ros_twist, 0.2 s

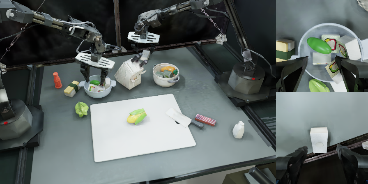R 376 -125 39, 35 -17 -92, 48 88 2, 63. L 149 156 65, 9 11 -99, -46 -87 -14, 48. Camera -673 174 708, 73 -18 -66, -24 -97 0

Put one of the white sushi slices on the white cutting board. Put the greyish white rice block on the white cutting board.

right_twist: {linear: {x: 0.001, y: -0.001, z: -0.012}, angular: {x: 0.00, y: 0.00, z: 0.00}}
right_gripper: {position: 0.063}
left_twist: {linear: {x: 0.005, y: 0.003, z: -0.023}, angular: {x: 0.00, y: 0.00, z: 0.00}}
left_gripper: {position: 0.047}
